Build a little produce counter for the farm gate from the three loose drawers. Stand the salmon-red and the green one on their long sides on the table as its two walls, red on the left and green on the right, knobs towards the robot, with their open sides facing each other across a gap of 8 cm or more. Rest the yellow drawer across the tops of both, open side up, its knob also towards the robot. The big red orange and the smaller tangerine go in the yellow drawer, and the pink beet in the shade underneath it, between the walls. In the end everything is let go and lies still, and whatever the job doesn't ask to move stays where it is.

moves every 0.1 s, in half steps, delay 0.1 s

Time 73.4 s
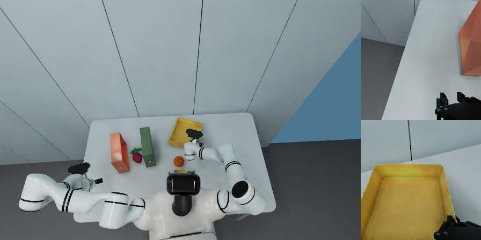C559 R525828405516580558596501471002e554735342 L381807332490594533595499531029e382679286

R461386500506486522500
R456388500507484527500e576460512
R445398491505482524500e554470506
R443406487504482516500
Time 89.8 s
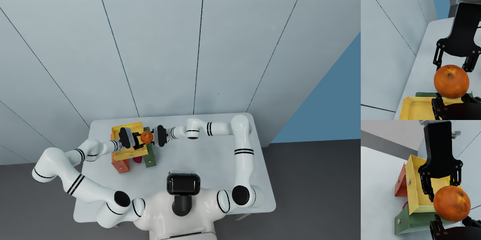C559 R457770383436573525493462592049e558689352 L444770381547572551534538414047e392669305

R426502512502500501500 L428504511
R426504512 L428504511
R427510513e435540492 L428510511502498501500e479530485
R428514511502500501500e434546487 L431514511e475538483
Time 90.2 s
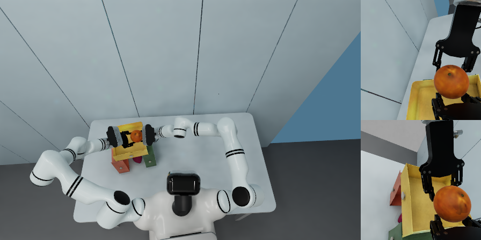C559 R442770386436572526492461592049e545694352 L430770384547572551533540414047e389672303

R434530506 L435532504
R440540504 L441542502
R466530503 L468528502
R488536500 L491534499e485538494
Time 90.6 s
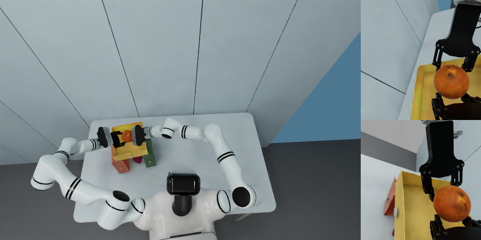C559 R430775388435572526492460591049e533702349 L418775385546572552534540415047e386680302

R498540503 L500540500e483546493
R498544499 L499546497
R498536499 L499536497
R500528504 L502526501
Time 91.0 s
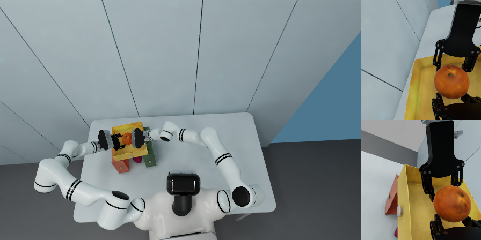C559 R429783387436572526492460591049e531707347 L417782385546572552534540415047e383687302

R500522504 L502522501
R501518503 L502518501
R501514503 L502514501
R500512504 L501512503
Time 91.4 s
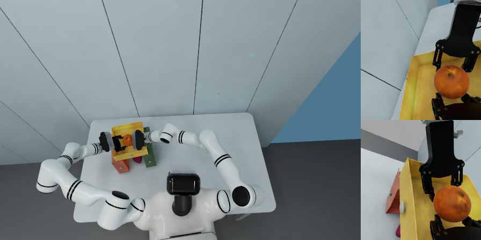C559 R429787387436572526492460591049e530711346 L417787385546572552534540415047e383691302

R500510504 L501510503e495518493
R504506505499502502514 L496506500503500499514e494516490
R510502503499502502514 L491502495501500498514
R511504504500502500509 L488502497500498500510
